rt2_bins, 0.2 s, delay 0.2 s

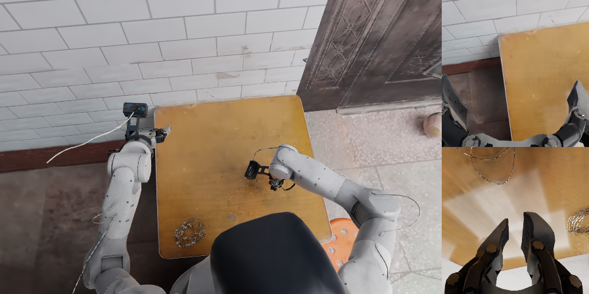R 412 -180 42, -1 0 -100, 88 -47 0, 15. L 560 251 358, 81 -11 -58, -14 -99 0, 126. Camera 45 56 1300, 40 -3 -91, -10 -99 -2

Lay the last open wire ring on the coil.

0 138 141 127 129 127 121 224 128 128 128 128 128 128 0
